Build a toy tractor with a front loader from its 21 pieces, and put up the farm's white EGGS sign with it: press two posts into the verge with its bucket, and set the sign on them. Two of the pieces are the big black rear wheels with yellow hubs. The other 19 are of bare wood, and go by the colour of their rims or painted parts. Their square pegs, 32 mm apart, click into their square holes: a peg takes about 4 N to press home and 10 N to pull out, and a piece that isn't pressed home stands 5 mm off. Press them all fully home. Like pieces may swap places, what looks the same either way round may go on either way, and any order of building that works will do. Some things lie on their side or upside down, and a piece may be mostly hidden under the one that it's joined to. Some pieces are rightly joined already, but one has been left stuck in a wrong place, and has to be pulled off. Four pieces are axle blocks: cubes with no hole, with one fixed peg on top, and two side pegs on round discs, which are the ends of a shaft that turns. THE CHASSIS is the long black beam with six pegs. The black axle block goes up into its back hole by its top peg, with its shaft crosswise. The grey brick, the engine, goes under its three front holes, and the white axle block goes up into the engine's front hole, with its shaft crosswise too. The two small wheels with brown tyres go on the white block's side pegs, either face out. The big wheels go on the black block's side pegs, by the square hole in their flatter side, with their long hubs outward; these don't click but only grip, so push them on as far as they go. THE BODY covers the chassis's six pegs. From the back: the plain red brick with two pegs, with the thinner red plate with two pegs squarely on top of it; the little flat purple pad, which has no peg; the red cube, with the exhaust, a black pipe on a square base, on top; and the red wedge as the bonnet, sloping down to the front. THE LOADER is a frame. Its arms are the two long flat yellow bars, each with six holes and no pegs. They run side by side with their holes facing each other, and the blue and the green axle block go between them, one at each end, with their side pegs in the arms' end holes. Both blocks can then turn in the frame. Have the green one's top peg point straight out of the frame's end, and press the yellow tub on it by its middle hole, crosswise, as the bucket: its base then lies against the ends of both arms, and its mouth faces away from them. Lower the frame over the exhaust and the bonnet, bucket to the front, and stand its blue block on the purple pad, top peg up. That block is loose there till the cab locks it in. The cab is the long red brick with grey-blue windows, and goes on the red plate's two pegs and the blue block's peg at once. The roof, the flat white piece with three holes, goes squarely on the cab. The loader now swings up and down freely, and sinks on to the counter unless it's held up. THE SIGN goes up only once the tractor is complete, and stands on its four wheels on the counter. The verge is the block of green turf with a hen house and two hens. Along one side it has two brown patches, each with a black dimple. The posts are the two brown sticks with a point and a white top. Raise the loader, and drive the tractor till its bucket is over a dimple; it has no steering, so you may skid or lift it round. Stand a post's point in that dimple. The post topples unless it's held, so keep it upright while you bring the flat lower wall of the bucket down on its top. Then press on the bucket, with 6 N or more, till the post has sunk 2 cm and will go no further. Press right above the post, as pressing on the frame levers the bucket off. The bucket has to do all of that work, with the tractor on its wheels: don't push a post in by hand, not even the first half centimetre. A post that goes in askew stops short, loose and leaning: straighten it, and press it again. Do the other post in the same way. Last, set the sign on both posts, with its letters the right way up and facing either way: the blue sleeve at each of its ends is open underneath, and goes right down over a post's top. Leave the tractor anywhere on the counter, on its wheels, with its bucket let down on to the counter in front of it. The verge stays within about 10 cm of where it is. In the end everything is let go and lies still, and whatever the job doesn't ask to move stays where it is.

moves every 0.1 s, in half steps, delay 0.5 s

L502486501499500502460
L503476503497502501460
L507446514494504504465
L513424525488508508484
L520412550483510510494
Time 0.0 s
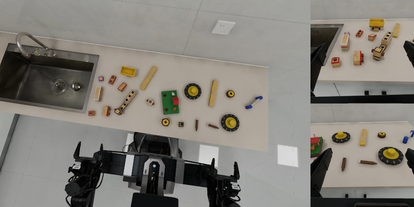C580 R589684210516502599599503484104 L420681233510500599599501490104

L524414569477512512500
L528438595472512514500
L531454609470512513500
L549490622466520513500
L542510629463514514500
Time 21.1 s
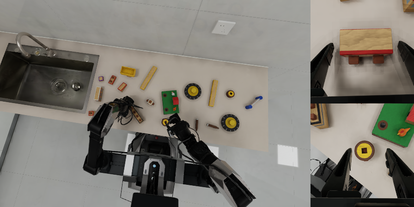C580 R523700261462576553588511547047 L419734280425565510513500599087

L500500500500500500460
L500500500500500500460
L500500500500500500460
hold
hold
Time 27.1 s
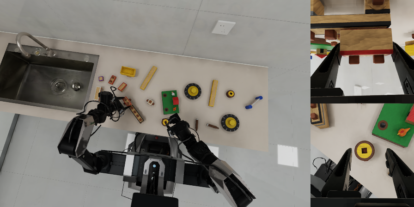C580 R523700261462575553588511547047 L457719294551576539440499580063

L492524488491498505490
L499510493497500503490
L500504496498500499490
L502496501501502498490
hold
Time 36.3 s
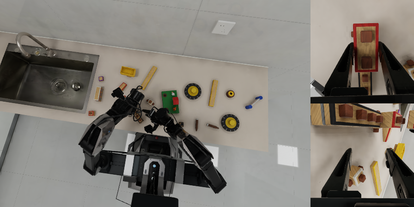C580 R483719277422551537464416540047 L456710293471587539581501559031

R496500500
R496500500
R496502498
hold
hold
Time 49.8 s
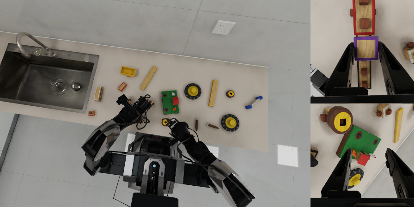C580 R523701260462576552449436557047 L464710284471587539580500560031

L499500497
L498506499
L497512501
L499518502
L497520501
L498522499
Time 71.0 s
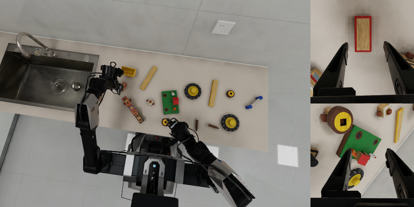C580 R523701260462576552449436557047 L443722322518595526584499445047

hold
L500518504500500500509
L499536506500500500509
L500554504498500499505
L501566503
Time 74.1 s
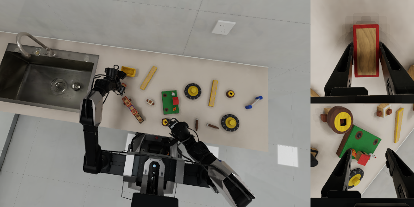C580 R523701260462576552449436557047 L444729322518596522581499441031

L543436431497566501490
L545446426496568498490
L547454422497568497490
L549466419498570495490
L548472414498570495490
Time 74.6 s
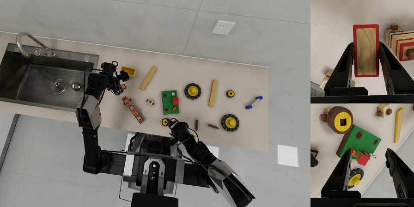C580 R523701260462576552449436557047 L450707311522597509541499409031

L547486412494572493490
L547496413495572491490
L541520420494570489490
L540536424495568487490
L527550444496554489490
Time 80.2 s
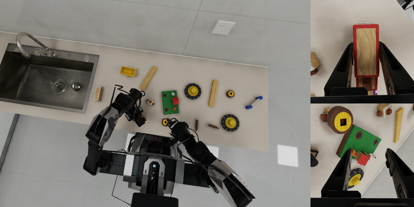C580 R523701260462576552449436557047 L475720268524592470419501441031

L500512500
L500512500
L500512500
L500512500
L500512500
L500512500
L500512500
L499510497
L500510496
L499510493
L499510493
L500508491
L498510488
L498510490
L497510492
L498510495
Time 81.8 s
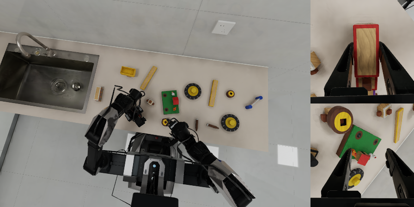C580 R523701260462576552449436557047 L475720268524593471420502441031

L497510497
L498512499
L500510500
L501510498
L501510498
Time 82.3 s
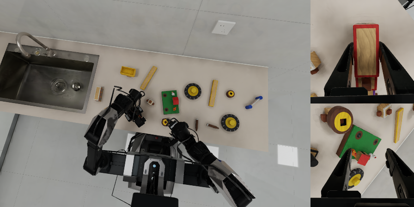C580 R523701260462576552449436557047 L475720268525593472420503441031

L499510497
L499510497
L501510498
L501510498
L498510499
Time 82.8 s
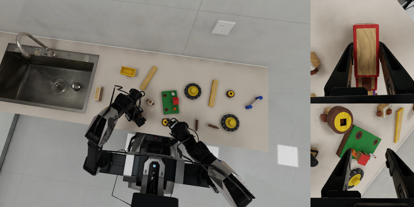C580 R523701260462576552449436557047 L475720268524592470420502441031

L498510499
L499510497
L501510498
L499510497
L498510499
L498510499
L501502498497502501490
L502496496496502500490
L501494498
L501494498
L501494498
L501494498
L501494498
L501494498
L501494498
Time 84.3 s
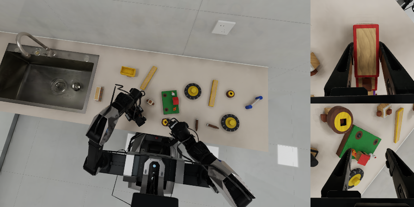C580 R523701260462576552449436557047 L475720268523592469419500441031

L500496500
hold
hold
hold
hold
hold
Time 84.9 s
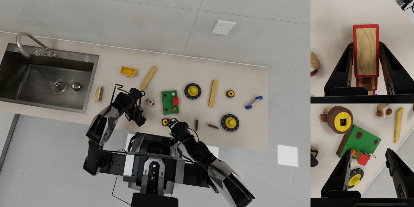C580 R523701260462576552449436557047 L475720268523592468419500441031

L499502502
L499506502
L499508502
L500508500
L500510500
L500512500
L499512502
L499512502
L500512500
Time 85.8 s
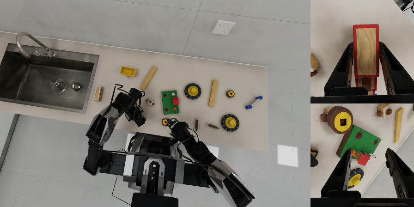C580 R523701260462576552449436557047 L475720268524592468419501441031

L500512500
L500512500
L500512500
L499512502
L499512502
L499512502
L500512500
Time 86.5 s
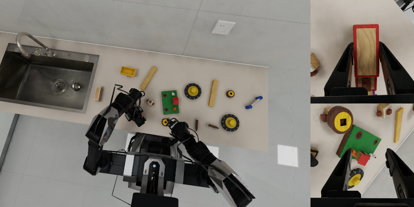C580 R523701260462576552449436557047 L475720268524592469419501441031

L500512500
L500512500
L499512502
L498510504
L498508504
L499510506
L499510506
L498508505
L497508507
L497510507
L497510507
L498510504
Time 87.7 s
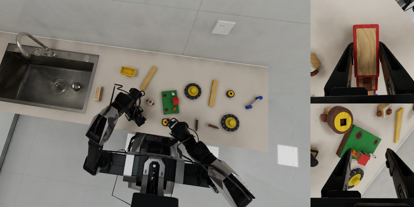C580 R523701260462576552449436557047 L476720268524592468419501441031

L499510502
L500510500
L501510498
L501510498
L498510499
L497510501
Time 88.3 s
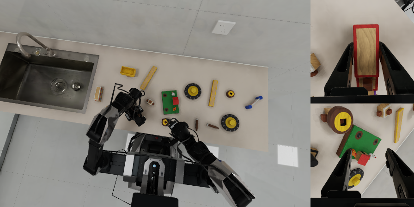C580 R523701260462576552449436557047 L476720268524591468419501441031

L497510501
L498510499
L498510499
L498510499
L498510499
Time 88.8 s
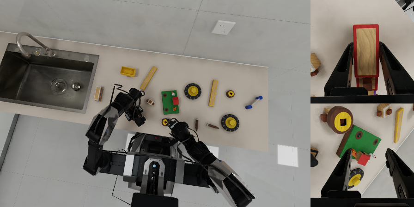C580 R523701260462576552449436557047 L476720268525592469419502441031

L497510501
L497510501
L498510499
L500510500
L498510499
L497508503
L495508507
L496508498
L498508490
L495508498
L491508505
L493508497
L496508489
L493506497
L489506504
L493508497
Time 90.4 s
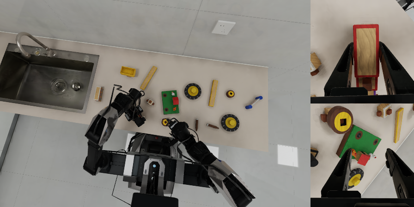C580 R523701260462576552449436557047 L475720268525592469419502441031

L493506491
L492508492
L491508496
L493508495
L499510493
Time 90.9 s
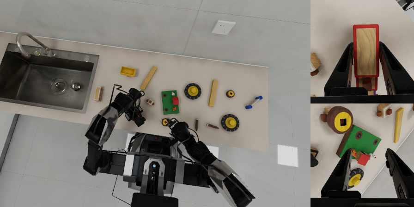C580 R523701260462576552449436557047 L475720268525592469419503442031

L498510499
L495510507
L498510499
L503510493
L503510499
L501510507
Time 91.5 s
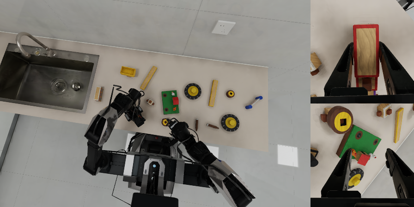C580 R523701260462576552449436557047 L475720268526592470419503442031

L504510502
L509510495
L500510496
L490508498
L494506499
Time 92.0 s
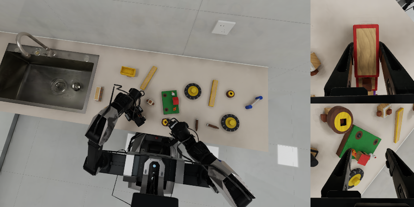C580 R523701260462576552449436557047 L475720268525592468419501441031

L500500500
hold
hold
hold
hold
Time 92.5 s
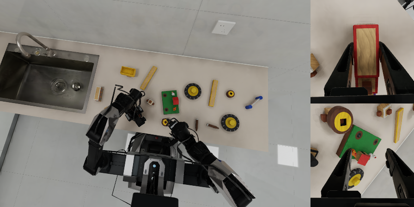C580 R523701260462576552449436557047 L475721268524592469419501442031

L498510499497500501490
L497522501495500502490
L496526500
L492528499498502505490
L492528499498502505490
L489530500497502507490
L489526500499502508490
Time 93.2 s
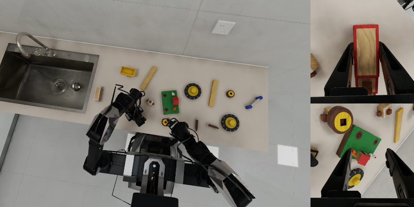C580 R523701260462576552449436557047 L475722268524592468419500441031

L489526500499502508490
L489526500499502508490
L489526500499502508490
L494518499498500504490
L498510499499500502490
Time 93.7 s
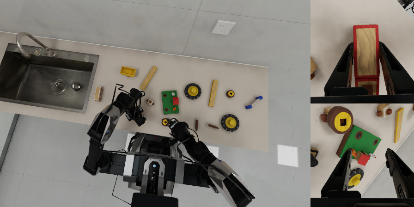C580 R523701260462576552449436557047 L475723268524591467419500442031

L500504500500500500490
L503500499499500497490
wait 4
L500502500500500500517
L500502500500500500517
L500502500500500500515
L500494500
L500492500
L499494502
L499496502
hold
hold
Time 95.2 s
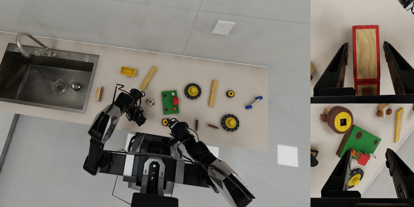C580 R523701260462576552449436557047 L475724268524591466419499442047

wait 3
L500506500508500506500
L501514498515500511500
L505522493520500515500
L507526490521502516500
L505522489518502514500
L504516491515500511500
L504510495508500506500
L502504495
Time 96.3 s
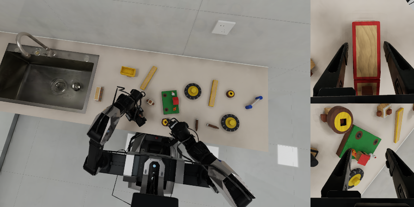C580 R523701260462576552449436557047 L475726269519595475419500441047

hold
hold
hold
hold
L500500500500500500460
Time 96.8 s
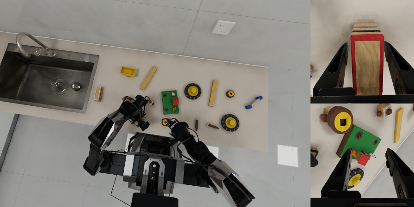C580 R523701260462576552449436557047 L476730268511598485419500441047

L500500500500500500460
L500500500500500500467
L500500500500500500470
L500500500500500500470
L500500500500500500470
hold
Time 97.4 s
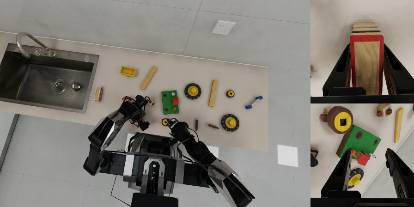C580 R523701260462576552449436557047 L476730268511598485419500441031

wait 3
R498504510499494506500 L500490500
R496508520497490512500 L500480500
R495518541500480526500 L502456501502492501490
R490528559501468538500 L506436507504486500490
R497536566505468539500 L514436519505464502490
R500542565507470538500 L518448528506444507490
R502538546506480527500 L522464534508438508490
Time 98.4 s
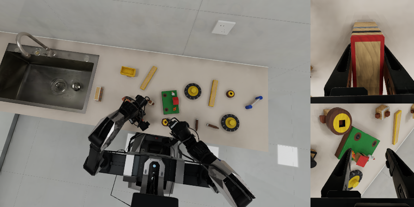C580 R522700262456575550450433555047 L475729267510598484419498441031

R503534532503490512500 L525472537507438505490
R500516515502494505500 L526478540505438502490
R499504508 L525482542505436502490
R499498506 L526486540505436502490
R500496504 L526488540505436502490
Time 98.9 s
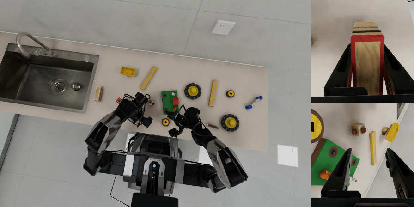C580 R520705275423552537461416538047 L477717271510599490447497415031

R498498504 L528490541505438498490
R498498504 L528494541505438498490
R499498502 L526498540505438498490
R499498502 L526502540506438496490
L523508536505438493490
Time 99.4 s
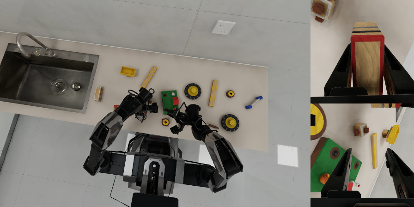C580 R519708276421551534462415536047 L483713280510600500505500400031

L521510531503438493490
L516516524503448493490
L514518519505458493490
L507516509502472496490
L504514502501484498490
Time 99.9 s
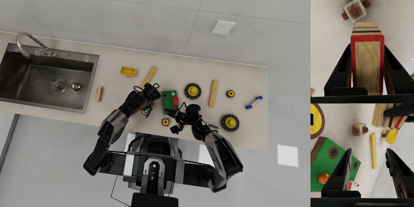C580 R519707276421550535462415536047 L489713289510599510560502420031

L502508501501492498490
hold
L500496500
L502494501
L502494501
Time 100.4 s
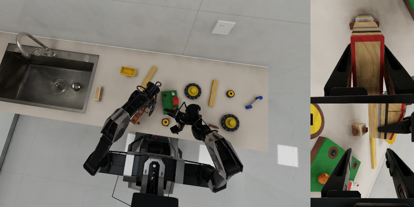C580 R519707276421550535462415536047 L491716293510598515584500445031

L502494501
L502496501
hold
hold
hold
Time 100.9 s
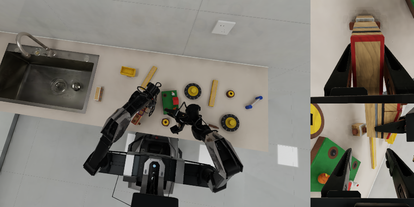C580 R519707276421550535462415536047 L491717293510598516584500446031

L500506500499502502490
L502514501
L502514501
L500512500
L498506499
hold
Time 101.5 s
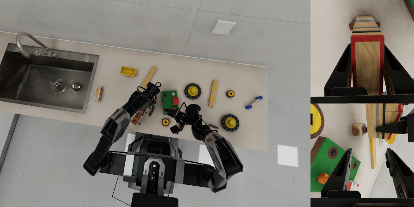C580 R519707276421550535462415536047 L492717293511598516584500446031

L498504499
L500504500
L498504499
hold
hold
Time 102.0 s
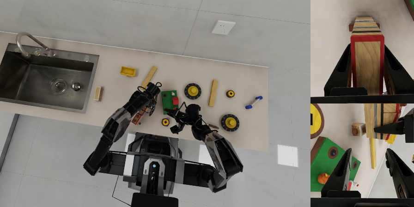C580 R519707276421550535462415536047 L492718293510598516584500446031

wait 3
L500498500
L500502500
L500504500
L498508499
L498508499
L500506500
L500508500
L500508500
L500506500
L500504500
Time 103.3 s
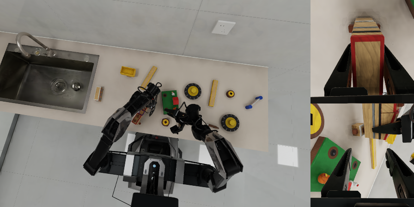C580 R519707276421550535462415536047 L492719293510598516584500446031

L500504500
L500504500
L500504500
L500504500
L500504500
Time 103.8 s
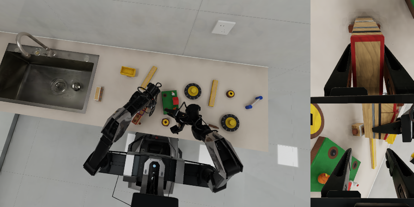C580 R519707276421550535462415536047 L492719293511598516584500446031

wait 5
L500502500
L498500499
L496500500
L494500499
L495500498
L492500499
L492500499
L490500498
L490500498
L490500498
L494502499
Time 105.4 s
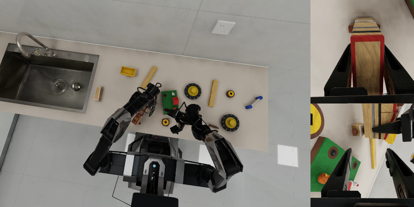C580 R519707276421550535462415536047 L492719293511598517584500445031

L497502501
L500502500
L503502499
hold
hold
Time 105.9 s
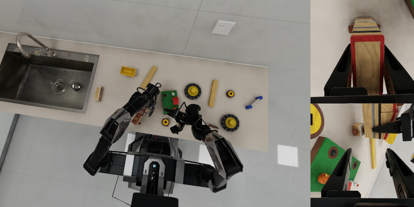C580 R519707276421550535462415536047 L492719293512598517584500445031

hold
hold
L500500500499500502490
L497496501497502503490
L499494502
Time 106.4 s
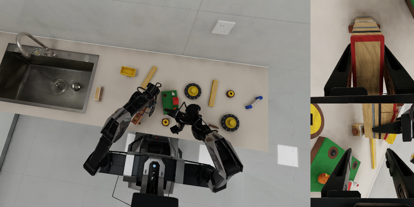C580 R519707276421550535462415536047 L492719293511598516584500445031

L500492500
L500492500
L500492500
L500494500
L500494500
L500492500
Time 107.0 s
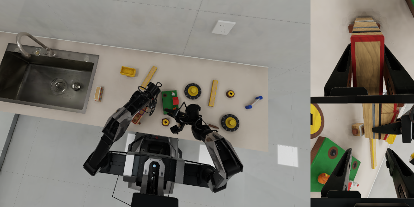C580 R519707276421550535462415536047 L492719293510598515584500445031

L500494500
L500494500
L502492501
L501490503
L501492503
L501492503
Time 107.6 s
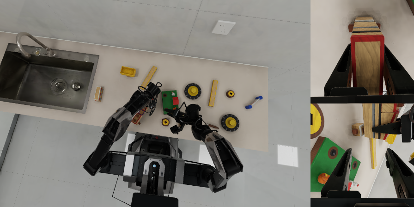C580 R519707276421550535462415536047 L492720293509599514583500445031

L502494501
hold
hold
hold
hold
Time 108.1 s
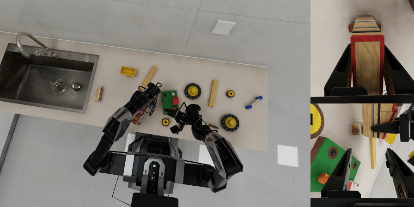C580 R519707276421550535462415536047 L491720293509599514583500445031

L500500500
L498500499
L498502499
L499506502
L499508502
L500510500
L498510499
L498508499
L498506499
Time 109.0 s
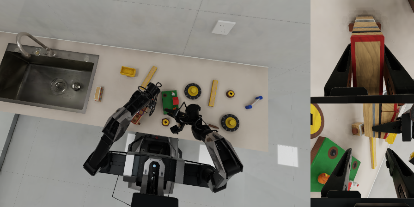C580 R519707276421550535462415536047 L491719293509599514583500445031

hold
hold
hold
L498512499
L498520499497504501490
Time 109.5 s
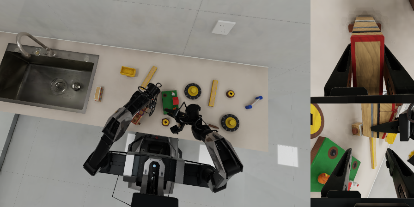C580 R519707276421550535462415536047 L491720293509599514583500445031

L497522497
L495522496495500502490
L495522496494500504490
L495522496494500504490
L494524493494500504490
L494522493
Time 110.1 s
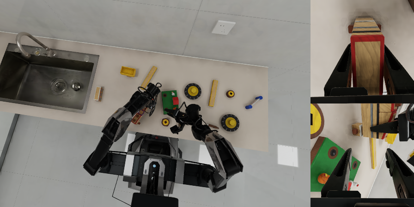C580 R519707276421550535462415536047 L492721293510598515582500443031

L494522493
L494522493
L497512497497500501490
L500504500500500500490
L501496503
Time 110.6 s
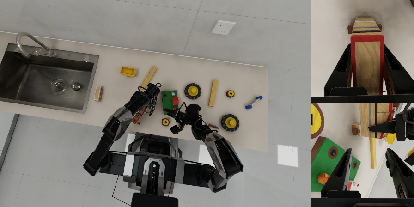C580 R519707276421550535462415536048 L491722293510599514582500443031

L503488503503500499490
L501492503
hold
hold
hold
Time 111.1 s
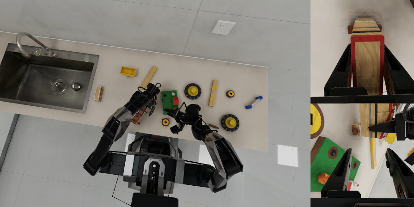C580 R519707276421550535462415536048 L491722293510599514582500443031

hold
hold
hold
hold
hold
